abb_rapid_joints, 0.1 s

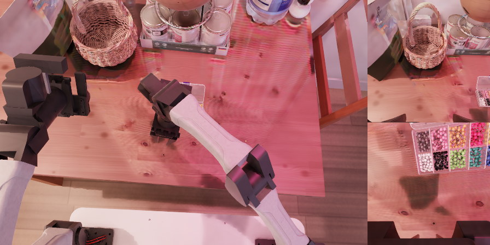R joints 47 144 136 -78 -5 55, 291 82 67, -2 11 -99, -15 -98 -11, 26. L joints -1 71 72 -39 0 0, 343 296 257, 78 -2 -62, -2 -100 0, 74. Camera 72 13 933, 31 1 -95, 6 -100 1
T_ROB_R: MoveAbsJ [46.7,144.3,136.1,-77.6,-5.3,55.5], vmax, fine, tool0;
T_ROB_R: g_MoveTo 26.0;
T_ROB_L: MoveAbsJ [-1.0,71.4,71.9,-39.1,0.4,0.3], vmax, fine, tool0;
T_ROB_L: g_MoveTo 74.0;

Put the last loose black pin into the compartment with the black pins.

T_ROB_R: MoveAbsJ [50.5,144.4,135.0,-79.1,-1.1,53.4], vmax, fine, tool0;
T_ROB_R: g_MoveTo 24.9;
